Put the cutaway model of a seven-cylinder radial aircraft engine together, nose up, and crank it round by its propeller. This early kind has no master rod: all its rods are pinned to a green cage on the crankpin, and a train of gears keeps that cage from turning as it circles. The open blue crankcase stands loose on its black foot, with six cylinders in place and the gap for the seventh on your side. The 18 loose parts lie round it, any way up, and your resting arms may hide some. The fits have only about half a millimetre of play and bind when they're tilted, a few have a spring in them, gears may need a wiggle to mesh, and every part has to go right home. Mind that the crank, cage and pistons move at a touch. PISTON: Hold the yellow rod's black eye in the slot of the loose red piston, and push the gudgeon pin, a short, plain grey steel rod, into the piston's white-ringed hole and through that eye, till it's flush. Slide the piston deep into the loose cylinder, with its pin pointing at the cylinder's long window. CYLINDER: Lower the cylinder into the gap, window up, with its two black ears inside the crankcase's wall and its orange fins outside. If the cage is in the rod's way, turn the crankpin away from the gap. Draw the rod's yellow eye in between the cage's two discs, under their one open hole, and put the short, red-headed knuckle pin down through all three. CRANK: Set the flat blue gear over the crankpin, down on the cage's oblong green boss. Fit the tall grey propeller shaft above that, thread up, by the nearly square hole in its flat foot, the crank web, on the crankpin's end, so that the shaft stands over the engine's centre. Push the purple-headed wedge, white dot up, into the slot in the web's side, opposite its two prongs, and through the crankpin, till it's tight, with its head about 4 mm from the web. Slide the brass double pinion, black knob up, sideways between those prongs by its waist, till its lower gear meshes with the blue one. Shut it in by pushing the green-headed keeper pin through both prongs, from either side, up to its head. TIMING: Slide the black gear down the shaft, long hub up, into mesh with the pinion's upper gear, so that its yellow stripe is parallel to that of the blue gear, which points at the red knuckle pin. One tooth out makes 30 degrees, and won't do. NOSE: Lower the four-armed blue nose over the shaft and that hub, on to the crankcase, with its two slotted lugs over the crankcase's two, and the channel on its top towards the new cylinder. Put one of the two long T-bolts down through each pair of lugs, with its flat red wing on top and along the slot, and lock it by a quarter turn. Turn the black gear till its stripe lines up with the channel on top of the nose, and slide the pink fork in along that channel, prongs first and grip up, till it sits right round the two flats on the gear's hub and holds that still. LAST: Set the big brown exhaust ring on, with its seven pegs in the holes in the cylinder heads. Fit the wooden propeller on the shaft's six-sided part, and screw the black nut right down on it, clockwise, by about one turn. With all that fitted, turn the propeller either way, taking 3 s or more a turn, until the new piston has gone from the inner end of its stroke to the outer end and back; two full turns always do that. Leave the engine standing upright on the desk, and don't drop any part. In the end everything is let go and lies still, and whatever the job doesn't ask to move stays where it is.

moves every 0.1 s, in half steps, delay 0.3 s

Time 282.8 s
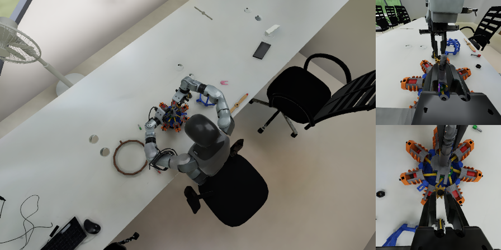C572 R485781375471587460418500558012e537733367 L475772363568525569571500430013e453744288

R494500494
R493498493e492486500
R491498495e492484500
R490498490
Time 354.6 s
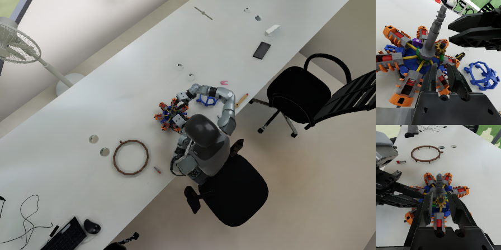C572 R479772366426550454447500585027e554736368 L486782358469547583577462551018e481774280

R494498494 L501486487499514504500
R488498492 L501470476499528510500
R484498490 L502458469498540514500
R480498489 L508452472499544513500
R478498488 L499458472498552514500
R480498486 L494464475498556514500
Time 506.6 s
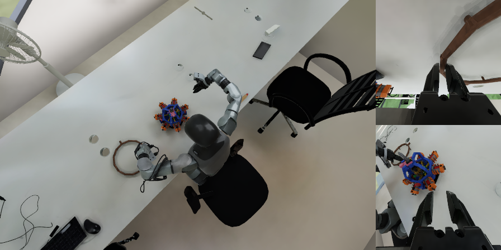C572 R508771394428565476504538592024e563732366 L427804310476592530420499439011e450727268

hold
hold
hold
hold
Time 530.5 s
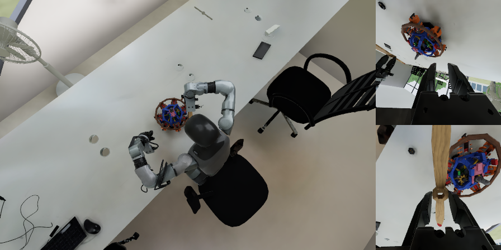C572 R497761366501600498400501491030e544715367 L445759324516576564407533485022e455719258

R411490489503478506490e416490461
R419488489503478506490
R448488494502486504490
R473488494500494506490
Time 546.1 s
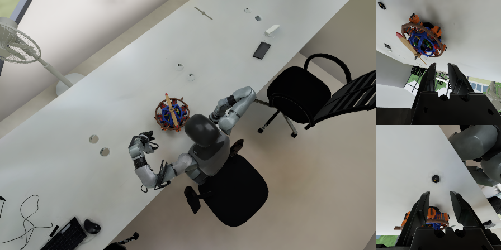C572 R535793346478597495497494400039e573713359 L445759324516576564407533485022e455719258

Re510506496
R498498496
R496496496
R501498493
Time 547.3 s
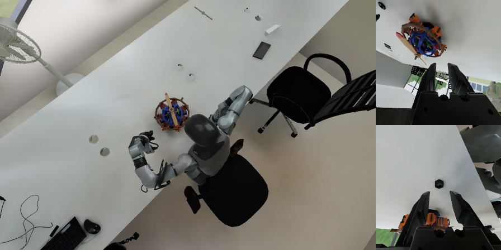C572 R534798346474597499499499400039e570716362 L445759324516576564407533485022e455719258

R499502499
R497506500
R497508500
R499510504
R499510504
R499510504
R497510506
R497510506
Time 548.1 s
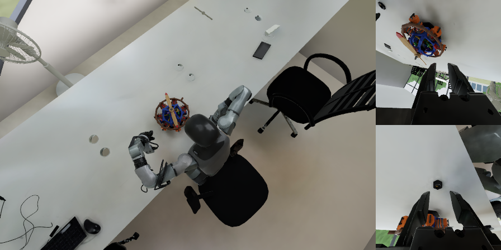C572 R534799346474597498499498400039e569717363 L445759324516576564407533485022e455719258

R499510504
R499510504
R499510504
R497510506
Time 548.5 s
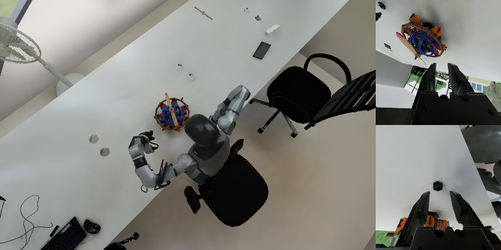C572 R533800346474597498500498400039e568719364 L445759324516576564407533485022e455719258

R497506506
R497506506
R499508504
R496510504
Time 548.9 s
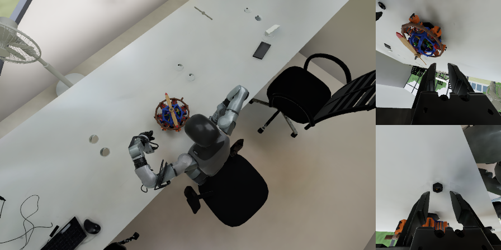C572 R533802346474597498500498400039e566720365 L445759324516576564407533485022e455719258

R496510504
R494508506
R496508507
R496508507
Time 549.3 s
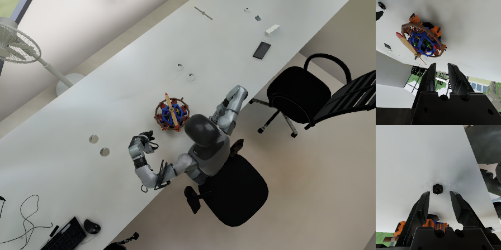C572 R533803346474597498500498400039e565721365 L445759324516576564407533485022e455719258

R497508506
R496508504
R494508506
R494508506
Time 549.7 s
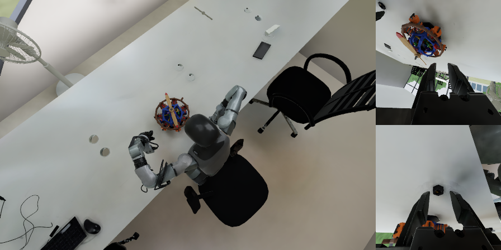C572 R532805346474597498500498400039e564722366 L445759324516576564407533485022e455719258

R497510506
R499510504
R499510504
R499508507
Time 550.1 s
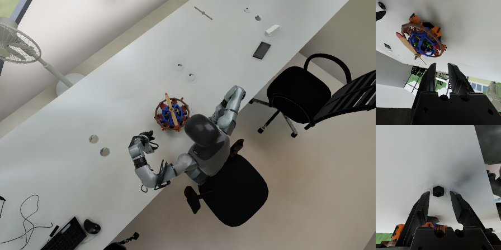C572 R532806346474597498500498400039e563723366 L445759324516576564407533485022e455719258

R500500500
hold
R501498499
hold
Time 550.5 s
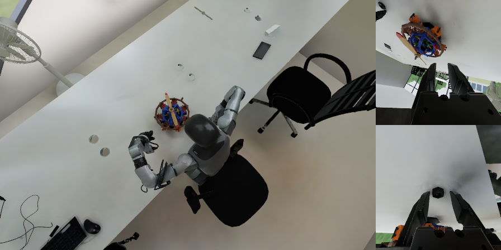C572 R532807346473596499499498400039e563724367 L445759324516576564407533485022e455719258

hold
R500496503500500500461
R500494503500500500461
R499494501500500500475
R500496500500500500480
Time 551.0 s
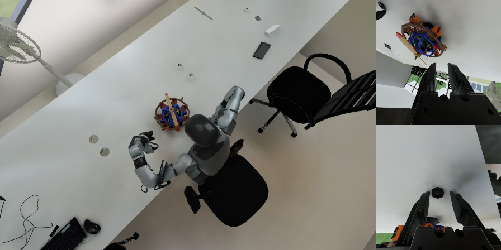C572 R532807346474596499499499400026e563724367 L445759324516576564407533485022e455719258

R500498500500500500480
R499498501500500500480
R499500501
R499474501 L520492508504496507500
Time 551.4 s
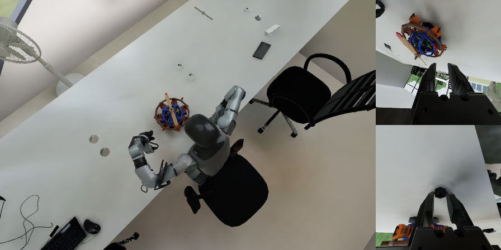C572 R532806346474596499499499400021e564723366 L445759324516576564407533485022e455719257

R499448501 L541486515509492514500
R494430500 L568476524515490517500
R493430493497496497490 L577476526517490517500
R486430495497494497490 L591480532520488522500
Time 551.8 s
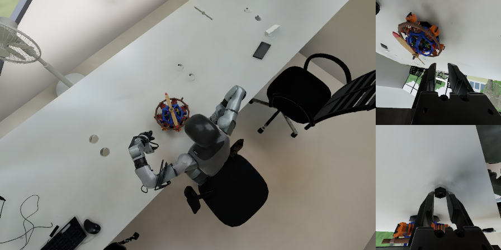C572 R531802348472596501499501400021e565720365 L446759325510575565406528482022e456719256

R484430496496494496490 L600486534523486525500
R483430498496496496490 L601502533523484525500
R484430499497496494490 L591516529522484521500
R483430500498496496490 L568528521517486517505
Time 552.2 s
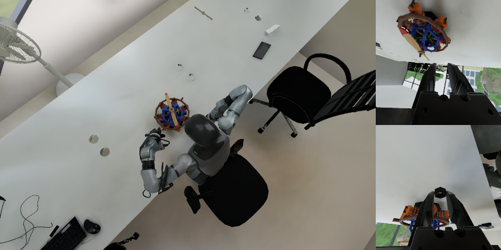C572 R528789348472596501501501400021e570712361 L460755330494568573404515478022e456720255

R482428502 L544518520519488518505e494720585
R476428508497498497490 L515492525529484525507
R469428512497498497490 L499498524526482536505
R445420520499494499490 L516530512515486528507e593624536
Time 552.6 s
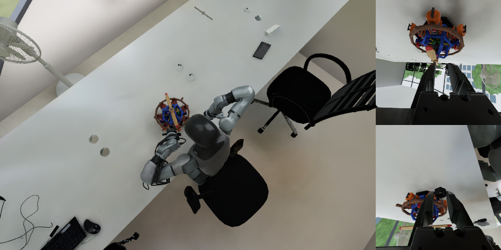C572 R524776348473596499505501400021e571708359 L479765333491566575404514475026e455738264

R423410523497490500490 L523540511512488525505
R388422534499486501490 L511528505506492522500
R365440540499484504490e378486527 L509514503502498513500
R350472547502484507490e368510523 L504502501500502506500
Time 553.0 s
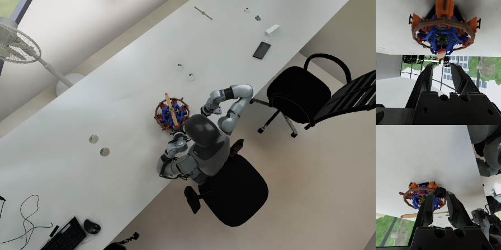C572 R517763351476597497511500401021e564704360 L481768337474553581406504467035e466765273

R343488552502484513490 L508502500
R357492551506486514490 L508502500
R377496551505488513490 L508502500
R399492545504492510490 L507502498
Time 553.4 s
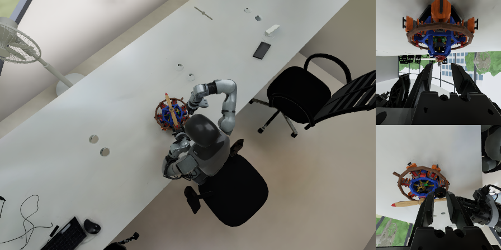C572 R495760354481598490524495403021e544703363 L481769337470551581406500465035e470769273

R412492540504492510490 L504500498
R443488531504498510490
R467484523503500508490e484492488
R486484514503502506490e497488492
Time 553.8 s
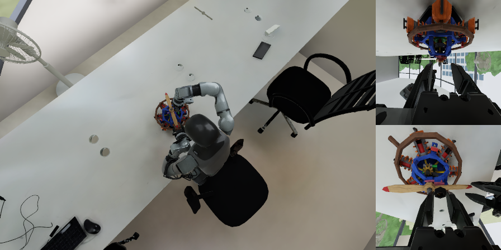C572 R478763359480597489532496405021e529705361 L482769337470551581406499466035e470769273

R487484507503502506490
R487484502502502507490
R487484502502502507490
R489486500500502506490
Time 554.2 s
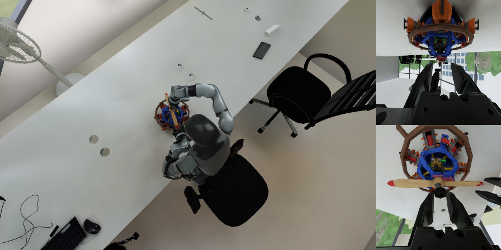C572 R475763362479597490533497405021e525705359 L482769337470551581406499466035e470769273

R493490502
R496494502
hold
hold
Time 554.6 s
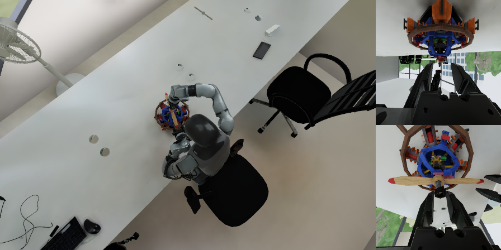C572 R474761363476597491532499405021e525705359 L482770337470551581406499466035e470769273

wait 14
L499504510
L498508517
L493512521
L488520522
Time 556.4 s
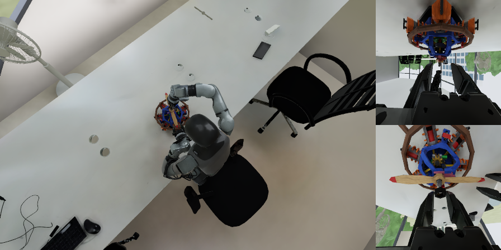C572 R474761363476597491532499405021e525705359 L482769338471551581406500467035e470769273

L485526516493496502500
L481532515490494502500
L481534515489494500500
L478536515489494500500
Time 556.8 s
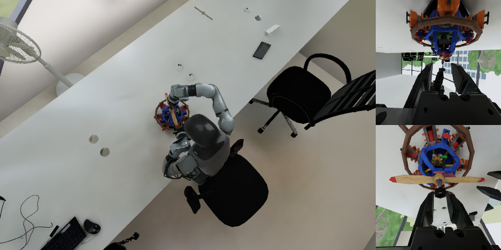C572 R474761363476597491532499405021e525705359 L483768340474547584405502470035e471769273

L479536516489494500500
L479532513489492500500
L479532510489492500500
L483528506489492500500
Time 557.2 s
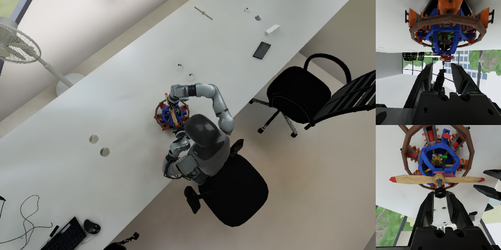C572 R474761363476597491532499405021e525705359 L483769342475546585404502471035e471769273

L483526506489492500500
L483528503489492500500
L485528505489494500500
L487522502492496500500
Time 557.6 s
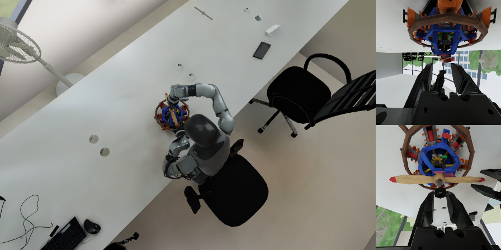C572 R474761363476597491532499405021e525705359 L482769343474546585405501470035e471769274

L492514500494496500500
L494508500
L497504500
hold
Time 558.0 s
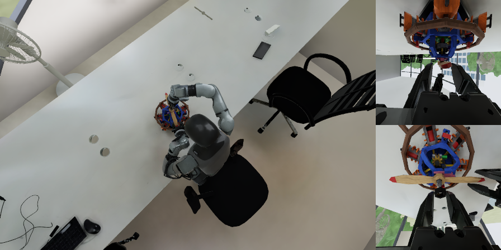C572 R474761363476597491532499405021e525705359 L481772343472550582405501468035e471770274

hold
hold
L500500500500500500465
L500500500500500500465
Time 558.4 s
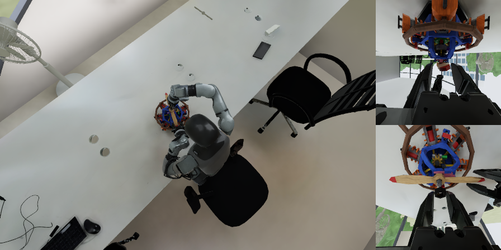C572 R474761363476597491532499405021e525705359 L480773343472550582406500467035e471770274

L500500500500500500478
L500500500500500500478
L500500500500500500478
hold
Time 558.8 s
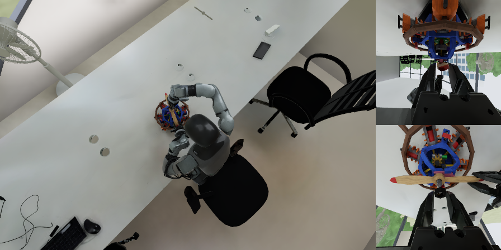C572 R474761363476597491532499405021e525705359 L481773343472550582406500467022e471770274

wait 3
R500504500
R500506500
R500508500
R501512501
R503514500e498492496
R501514499e498490493
R503514500
R503512500
R501506501
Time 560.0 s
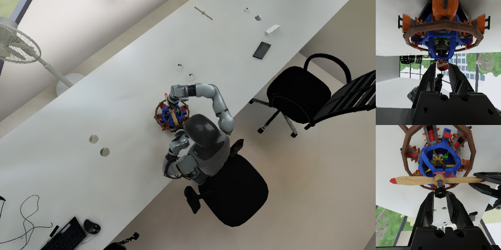C572 R473762363476597491532499405021e525705359 L481773343472550582406500467022e471770274

R503506500
R501504499
R501504499
R501504499
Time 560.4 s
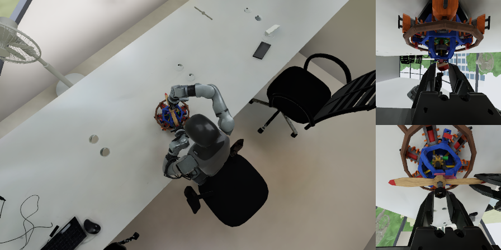C572 R474763363476597491532499405021e525704358 L481773343472550582406500467022e471770274

R501504499
R503504500
hold
hold
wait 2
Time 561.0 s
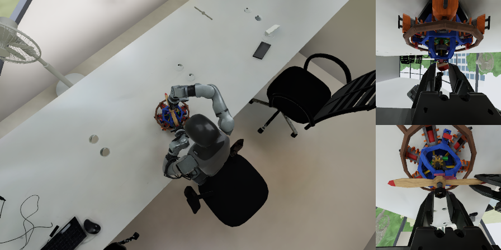C572 R474763363476597491532499405021e525704359 L481773343472550582406500467022e471770274

R500502500
R499506501
R500508500
R499508501
R497508500
R499508499
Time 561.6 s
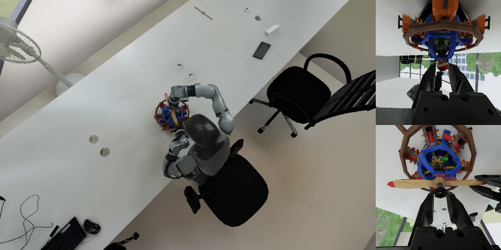C572 R474764363476597491531498405021e525704359 L481773343472550582406500467022e471770274

R499508499
R500508500e498494496
R500508500e497492494
R500506500
